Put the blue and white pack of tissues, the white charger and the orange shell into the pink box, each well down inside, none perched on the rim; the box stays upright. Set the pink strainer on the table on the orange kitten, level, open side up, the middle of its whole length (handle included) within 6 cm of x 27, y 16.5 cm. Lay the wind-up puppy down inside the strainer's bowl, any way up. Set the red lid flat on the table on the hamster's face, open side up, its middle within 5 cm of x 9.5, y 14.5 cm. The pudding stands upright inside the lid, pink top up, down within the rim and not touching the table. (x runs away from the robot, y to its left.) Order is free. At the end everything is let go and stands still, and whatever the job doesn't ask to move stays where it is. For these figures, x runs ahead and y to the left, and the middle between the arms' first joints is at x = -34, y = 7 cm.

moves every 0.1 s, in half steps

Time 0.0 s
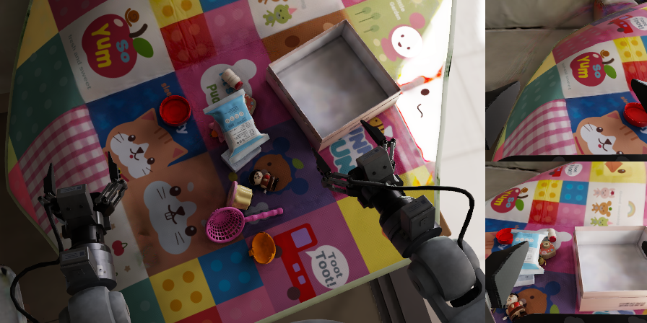C573 R538767344453529583587498550099e617741203 L428765332480525595598499521099e472763178

R477516508493500496485
R454532515483502493485
R437532521481500494489
R435532520481500492500e482548580
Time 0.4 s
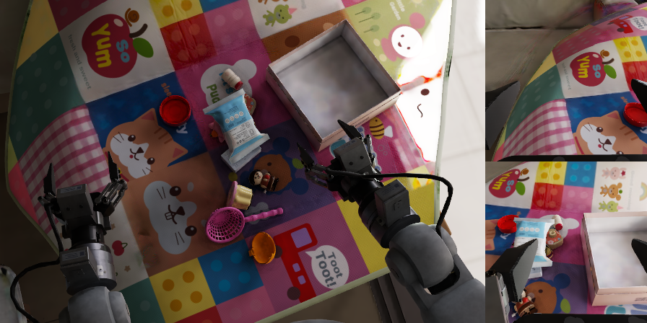C573 R530774347456541580587499548085e612748210 L428765332480525595598499521099e472763178

R439534523481502492500e484544587
R455520512489498495500
R454520513489498495500
R449536518483500493500
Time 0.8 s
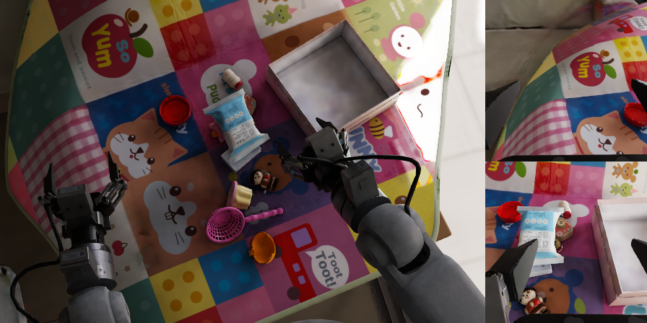C573 R521780350459552575588501548084e610754226 L428765332480525595598499521099e472763178

R435534522481500492500e568494700
R461526513488498490500e557484653
R457526512490498491500
R450534512484500491500
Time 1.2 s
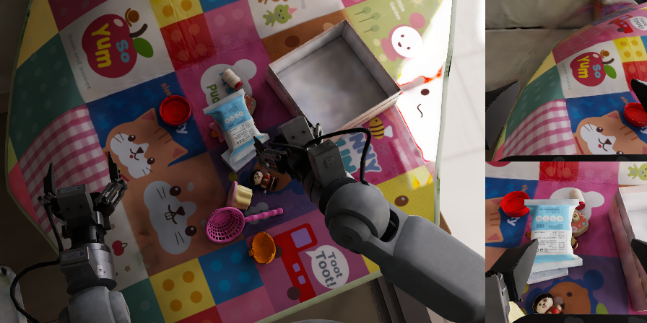C573 R511786353462562568589503546084e616754254 L428765332480525595598499521099e472763178

R451528517486498492500e485484621
R463522518492498493500
R476516512495500494500
R479516506493500496500e488490548
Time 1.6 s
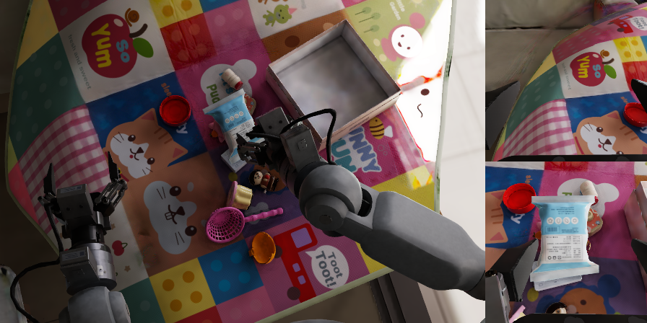C573 R504790355465569564588503547084e612752269 L428765332480525595598499521099e472763178

R481514507493500496500e492484554
R486510511495500494500
R486510504
R486510504496500499500e495486536
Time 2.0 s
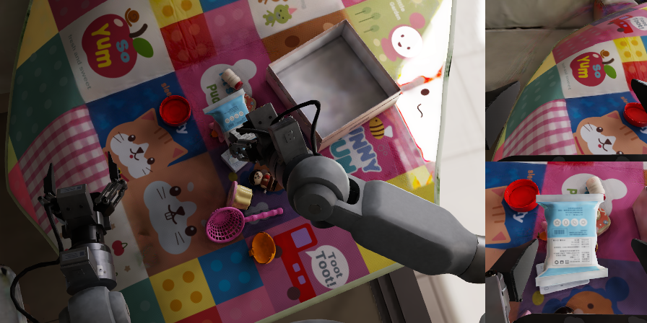C573 R501793356466572561589503546084e609751276 L428765332480525595598499521098e472763178

R488510505e501478546
R491506510497500495500
R491510503
R493504502e499488525
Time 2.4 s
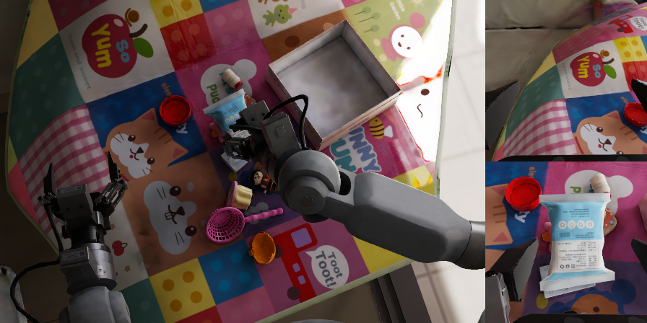C573 R499794357467574559589503546084e608749282 L428765332480525595598499521098e472763178

Re506486521
hold
hold
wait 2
R495522509
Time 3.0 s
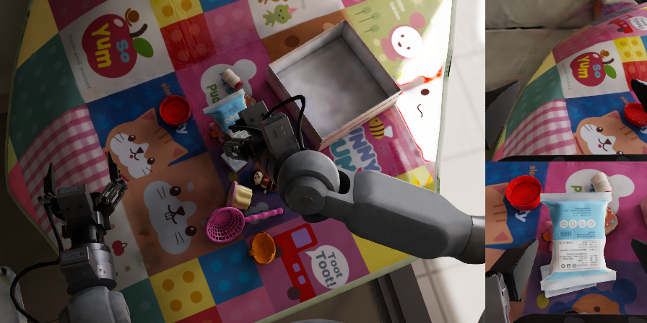C573 R499795358467573559589502546084e608747285 L428765332480525595598499521098e472763178

R491546516
R488564519496500499500e491486531
R488566519e490480539
R495542517
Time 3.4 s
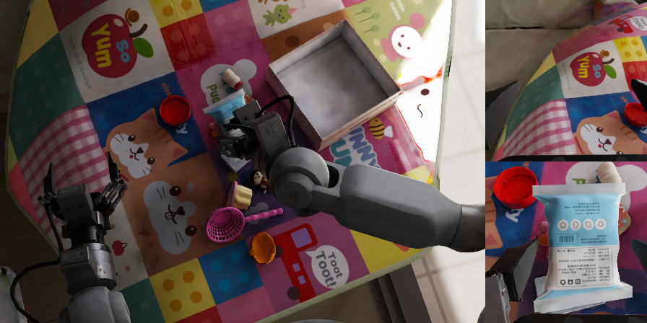C573 R496805362467574559589503546084e607745289 L428765332480525595598499521098e472763178

R498532508
R493526508e494488521
R494518505500498500462e498488520
R501506502501498498462
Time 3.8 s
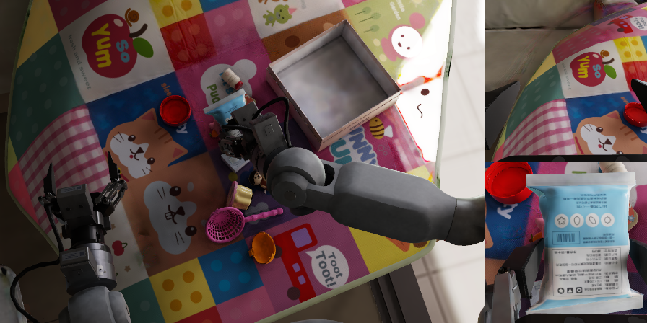C573 R495810363467574559589502546070e606744292 L428765332480525595598499521098e472763178

R500502500500500500472
R500500500500500500481
R500500500500500500481
R501500498500500500481
R501482498
R500466500499500498490
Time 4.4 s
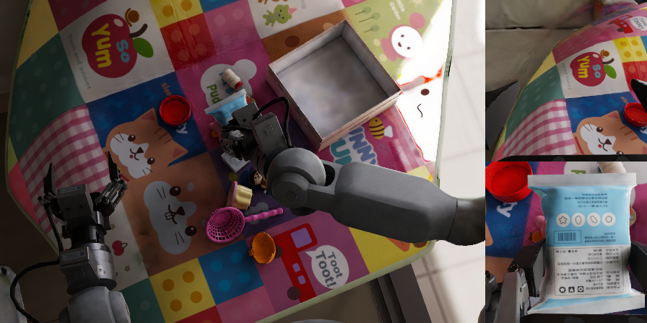C573 R496809362468575558589502546066e606743292 L428765332480525595598499521098e472763178

R505454506497500497490e506476529
R511450512e512466537
R509468511
R500490500
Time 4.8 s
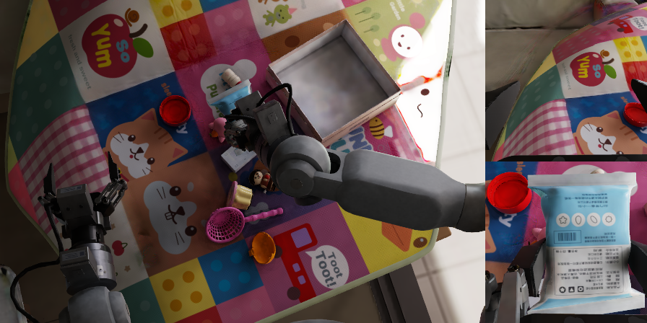C573 R498802364469576557589501546066e608739297 L428765332480525595598499521098e472763178

R497500497
hold
hold
R511476503497502497490
R524456509495504494490
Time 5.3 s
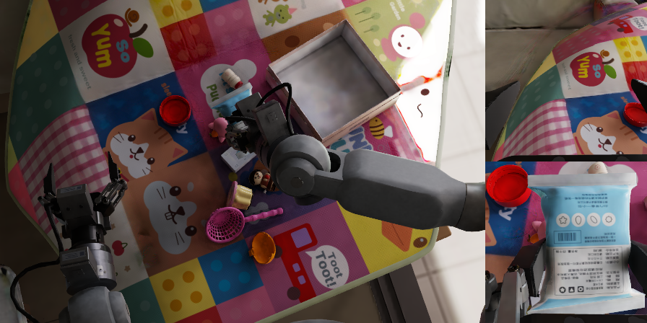C573 R499800363471578556589500546066e609738298 L428765332480525595598499521098e472763178

R543450525497504497490
R560466530495502496490e547440533
R570476531495504494490e552430534
R541482523
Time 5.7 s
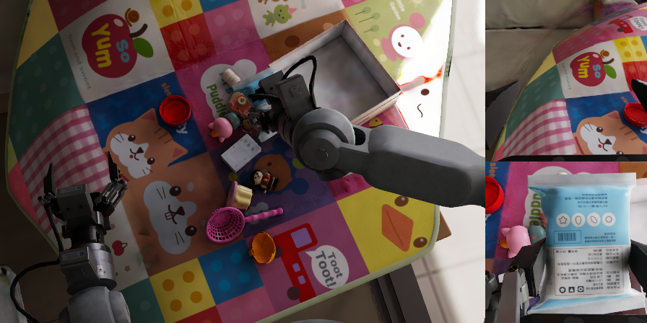C573 R511794369475581554590499543066e616728302 L428765332480525595598499521098e472763178

R537494515497500497490
R553500518495500494490e536452513
R574494532496504493490e542440515
R546496522
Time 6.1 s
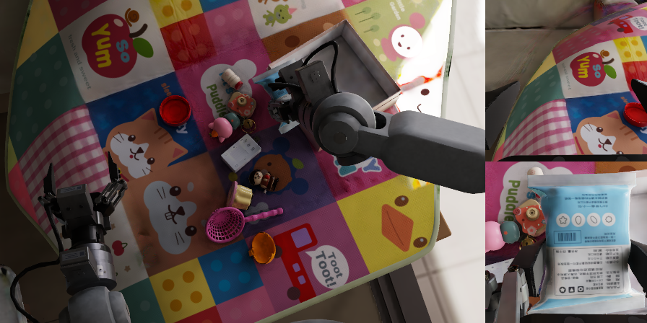C573 R521793372478583551591498542066e623720304 L428765332480525595598499521098e472763178

R543502517497502497490
R555506519495502496490
R574504531496504493490e534448506
R546500522e521450515
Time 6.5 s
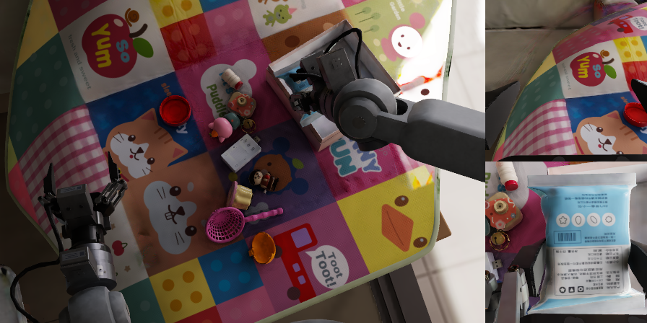C573 R532794376482585549591496541066e628714304 L428765332480525595598499521098e472763178

R546506520497502495490
R555518519493502494490
R572518530493504494490
R546510520e513468504
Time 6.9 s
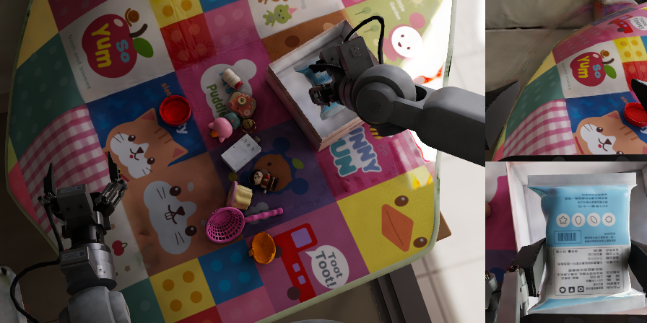C573 R542797380485588546591495540066e631709304 L428765332480525595598499521098e472763178

R543522517497502495490e506472508
R547538516495502494490
R563548521494504492490
R541528516495504494490
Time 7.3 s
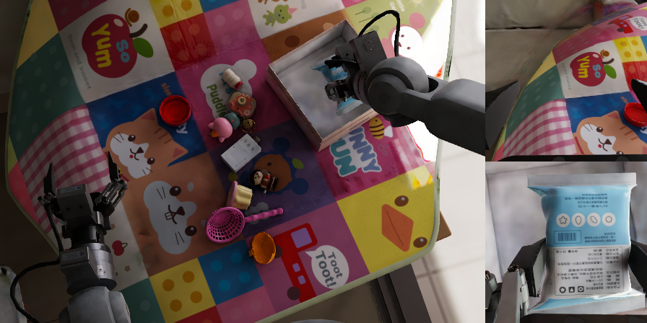C573 R551803383489589543592493539066e631706305 L428765332480525595598499521098e472763178

R523540507495502494490e490492514
R517560505495502494490e480498519
R516550503495502494490
R512534502
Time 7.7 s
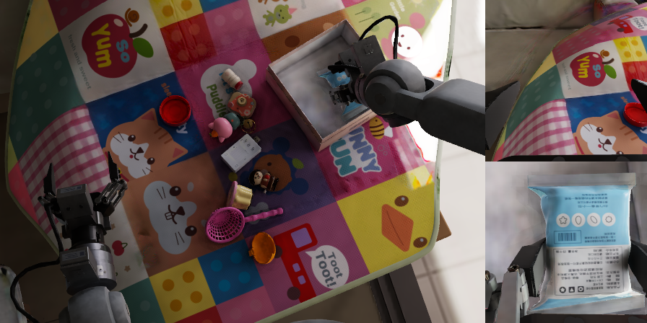C573 R554812384492591541592491538066e629706308 L428765332480525595598499521098e472763178

R501526502
R501520498500500500514e493494508
R503510497498500499512e495490509
R501500502500500500508
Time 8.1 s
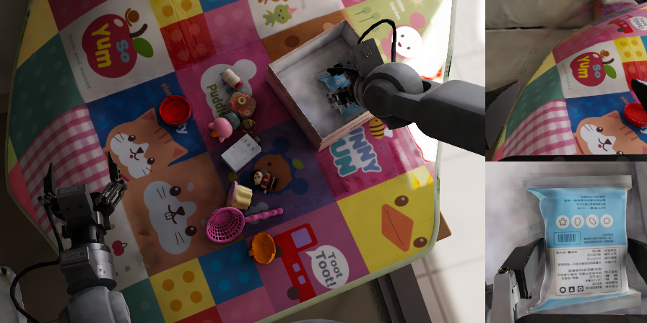C573 R554815384492591541592491538075e628705309 L428765332480525595598499521098e472763178

hold
hold
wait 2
R502480494
R501458490
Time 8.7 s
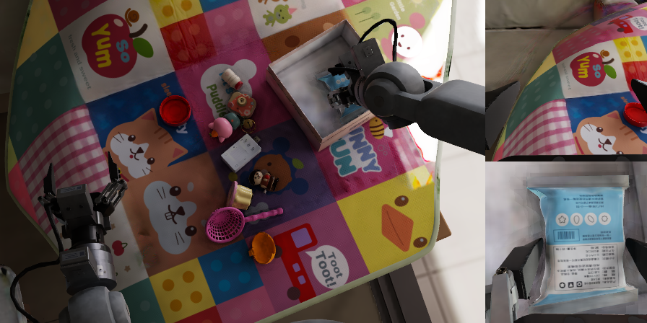C573 R555813383492591540592491538076e629704308 L428765332480525595598499521098e472763178

R498430487
R492410485
R492402485e525452495
R490402484e523450494
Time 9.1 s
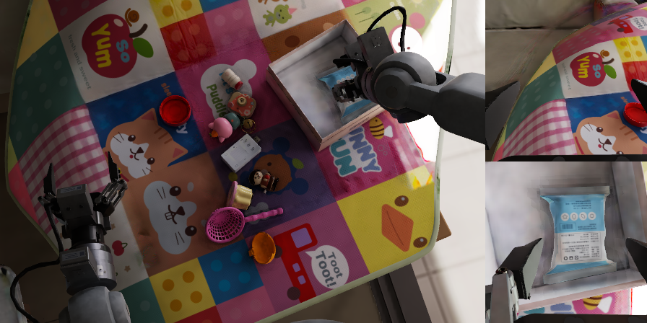C573 R555796380492591540592491537076e634697307 L428765332480525595598499521098e472763178

R496420486
R496440486
R496466493
R496484501
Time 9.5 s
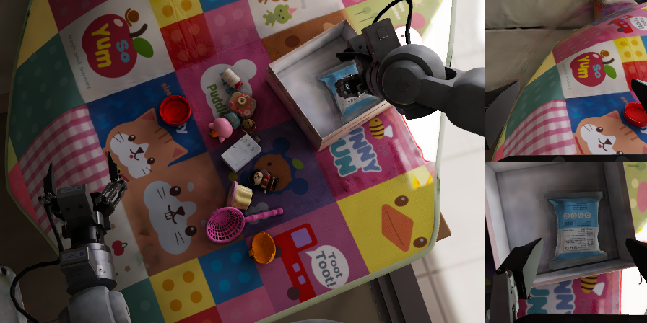C573 R554786377492591541592491538076e637692305 L428765332480525595598499521098e472763178

R498496499
hold
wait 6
R489504486502490501460
R479510471502480501460
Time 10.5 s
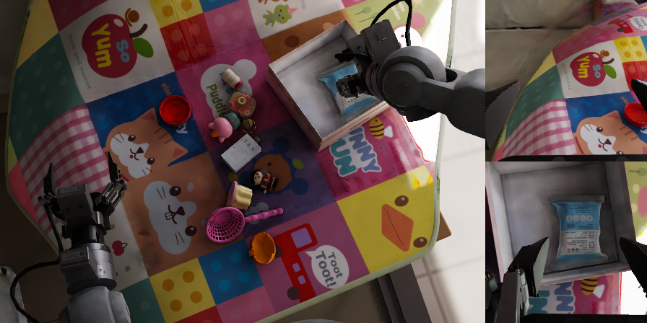C573 R553786377490590542590491542057e637692305 L428765332480525595598499521098e472763178

R469520449501470502464
R464526439503464503483
R464528433503462503493e514482488
R460528430503460505500e511480493
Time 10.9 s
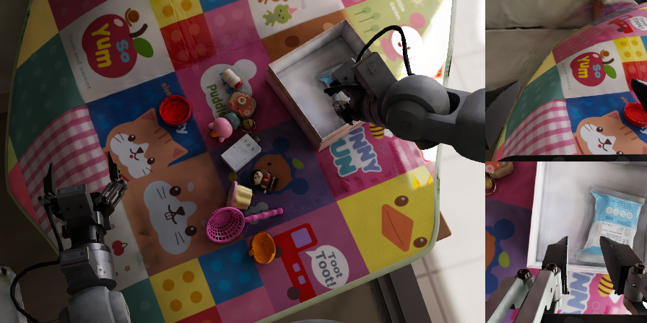C573 R545790366476588541577491564031e640691302 L428765332480525595598499521098e472763178

R464526433503460503500
R463526435503462503500
R461524434503462503500
R464526431503462503500
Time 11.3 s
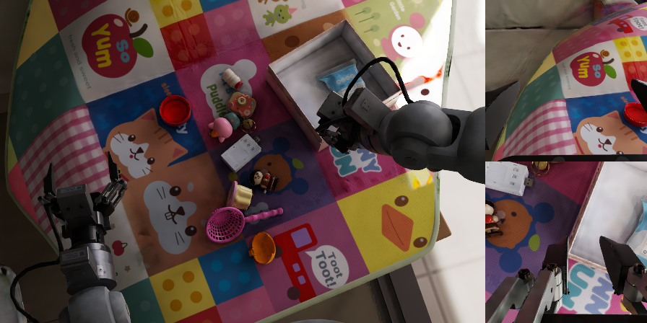C573 R536793354463585536556490582031e641689301 L428765332480525595598499521098e472763178

R480518456499478502500
R480520456499478502500
R467520449503468503500
R464528433503462503500e490496512
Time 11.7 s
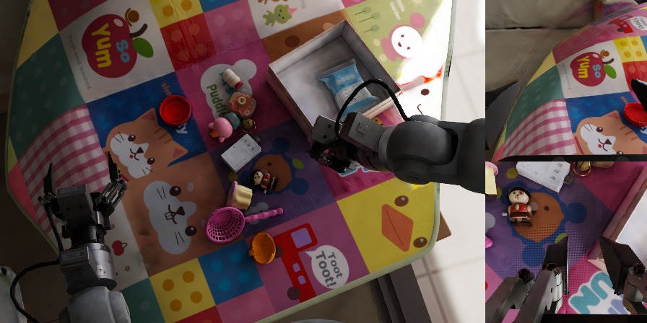C573 R530796345454584530538488592031e641689301 L428765332480525595598499521098e472763178

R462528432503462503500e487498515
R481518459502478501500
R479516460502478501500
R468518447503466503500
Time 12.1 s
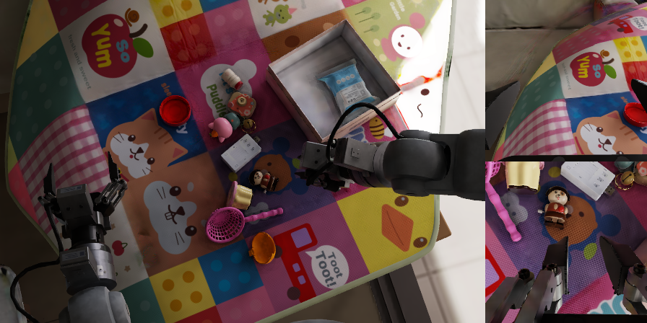C573 R524800335447582521517486597031e639690303 L428765332480525595598499521098e472763178

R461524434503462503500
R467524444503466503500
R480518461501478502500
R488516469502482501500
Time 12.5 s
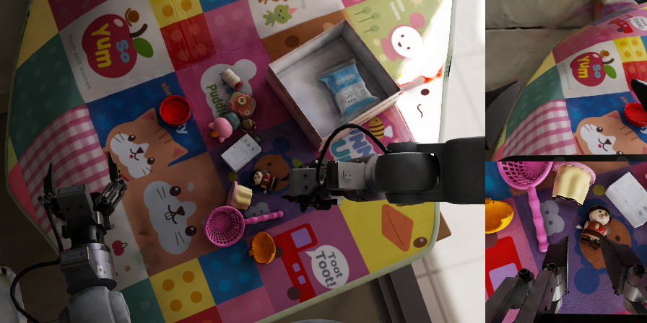C573 R517802326441580512497483598031e636691306 L428765332480525595598499521098e472763178

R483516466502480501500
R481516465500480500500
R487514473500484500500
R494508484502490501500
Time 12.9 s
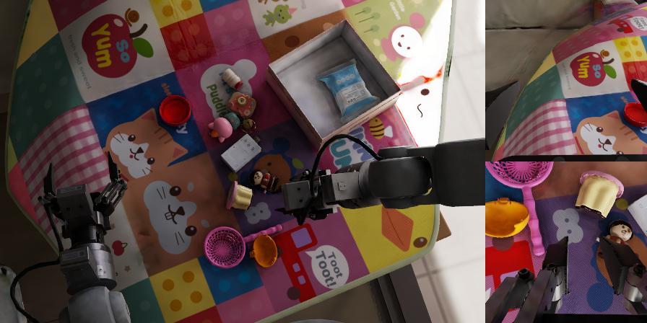C573 R514805321439579506485482597031e633692308 L428765332480525595598499521098e472763178

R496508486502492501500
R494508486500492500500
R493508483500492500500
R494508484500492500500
